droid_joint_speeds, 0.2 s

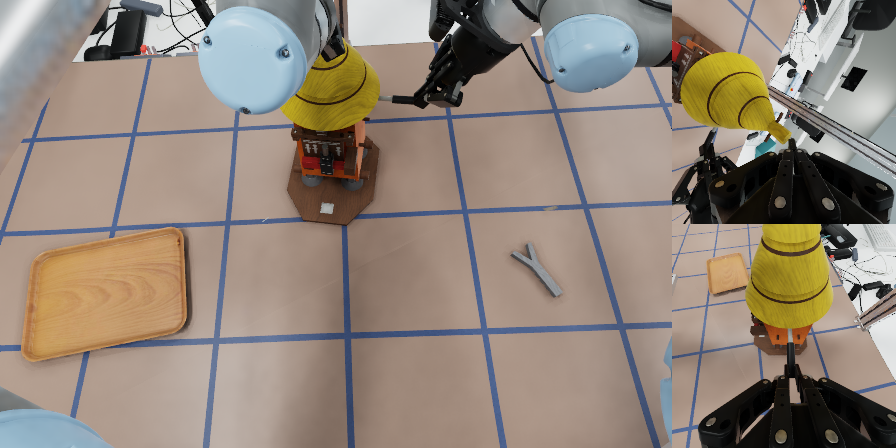R joints 87 -70 89 -114 -62 -83, 652 -145 235, 8 48 -87, 99 -17 0, 12. L joints -113 -117 -55 -217 -103 54, 674 7 412, 86 -15 -49, 50 42 76, 0. Camera 166 -19 798, 42 4 -91, -3 -100 -5

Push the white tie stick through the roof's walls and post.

[0.01, 0.00, 0.00, -0.01, 0.00, 0.01, 1.00, 0.00, 0.00, 0.00, 0.00, 0.00, 0.00, 1.00]
